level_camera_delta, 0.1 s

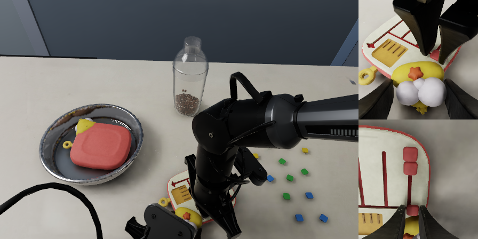R 73 472 196, -1 100 -3, 42 -3 -91, 13. L 30 486 169, 44 54 72, 85 1 -52, 56. Camera 509, 3 73 68, 100 -4 0

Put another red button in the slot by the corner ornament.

R497497510500500500487 L502500499499499500460
